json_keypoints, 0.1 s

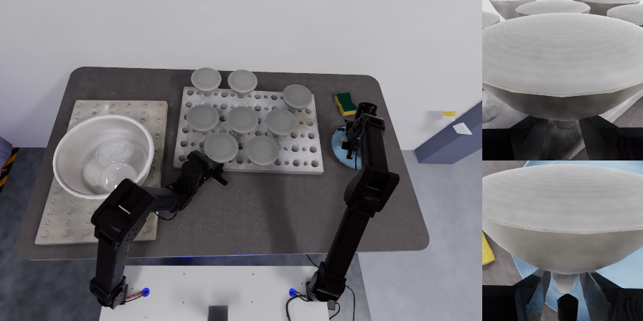R 535 -503 33, 31 -22 -92, -90 24 -36, 32. L 437 4 44, 75 -57 -34, -61 -79 -1, 33. Camera 2 -2 925, 44 -7 -90, -2 -100 7
{"right": {"points": [497.7, -475.9, 143.6, 558.2, -508.8, 42.0, 511.7, -496.5, 23.4]}, "left": {"points": [348.0, 72.9, 85.1, 421.3, -16.8, 44.1, 453.6, 25.0, 44.6]}}

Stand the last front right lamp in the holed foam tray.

{"right": {"points": [497.7, -475.8, 172.4, 545.4, -505.0, 65.8, 527.5, -500.3, 58.3]}, "left": {"points": [347.9, 73.2, 85.0, 431.2, -3.6, 44.3, 443.5, 12.3, 44.4]}}
